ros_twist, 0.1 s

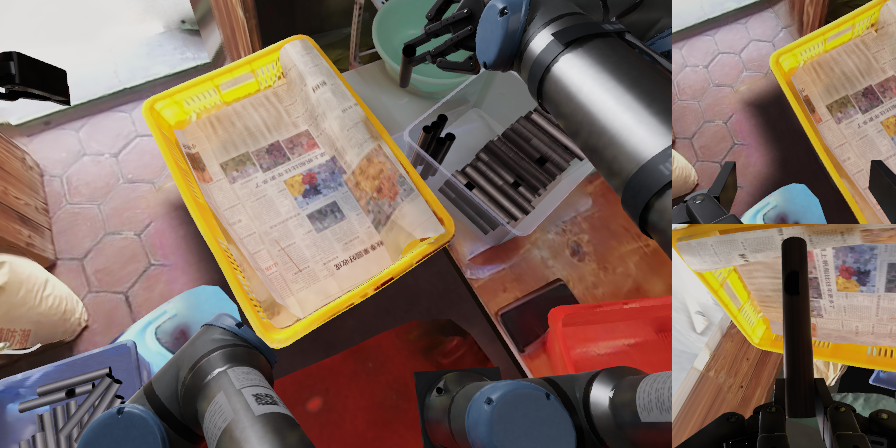R 536 -161 316, 11 76 -64, -92 -17 -36, 21. L 367 309 425, 48 2 -87, 0 -100 -2, 88. Camera 69 4 760, 38 -5 -92, -6 -100 3

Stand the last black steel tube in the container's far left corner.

right_twist: {linear: {x: 0.006, y: -0.266, z: 0.011}, angular: {x: 0.38, y: 0.81, z: -0.07}}
right_gripper: {position: 0.000}
left_twist: {linear: {x: 0.000, y: 0.000, z: 0.000}, angular: {x: 0.00, y: 0.00, z: 0.00}}
left_gripper: {position: 0.088}
